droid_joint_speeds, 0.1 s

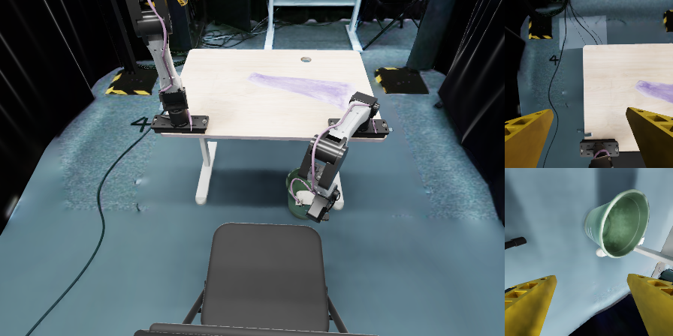R joints 149 177 57 7 11 63, -90 -220 320, 42 -3 -91, 91 -3 42, 94. L joints 13 78 99 -83 7 11, 282 357 954, 47 -1 -88, 1 -100 1, 94. Camera -835 -10 1383, 66 5 -75, 6 -100 -2

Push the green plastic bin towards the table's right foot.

done
